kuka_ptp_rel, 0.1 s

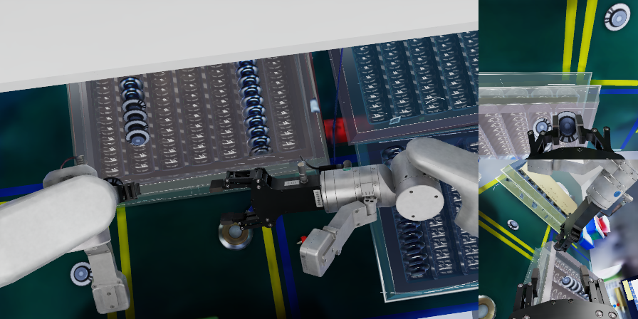R joints 32 54 -68 -110 -1 -24 20, 295 50 193, 5 97 -24, 67 15 72, 53. L joints -102 58 126 -123 30 -13 -61, 338 224 128, 22 4 -97, -9 100 2, 22. Camera 170 49 1021, 22 -3 -98, -12 -99 0

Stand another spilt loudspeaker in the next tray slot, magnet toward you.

L: PTP_REL {A1 0.79, A2 -0.99, A3 -0.06, A4 0.34, A5 2.49, A6 2.14, A7 0.74}
L: GRIP(11.2)
